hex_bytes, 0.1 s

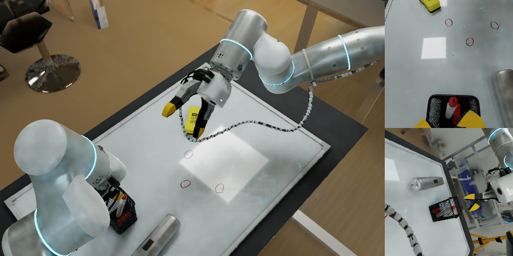R -39 819 623, -50 44 -75, -54 -83 -13, 134. L -207 862 442, 18 92 34, 69 12 -71, 24. Camera 1018, 0 79 61, 100 0 0

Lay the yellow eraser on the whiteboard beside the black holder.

80080080080080080000F7F9801809800800800D38
